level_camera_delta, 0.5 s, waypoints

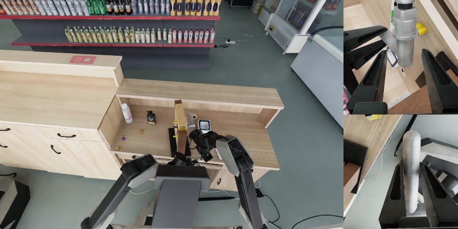R 187 869 418, 17 98 14, 48 5 -88, 17. L 126 863 369, 74 52 42, -49 85 -19, 38. Camera 1013, 0 76 65, 100 0 0

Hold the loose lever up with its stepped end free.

R500500500500500500483 L509509506500499500499
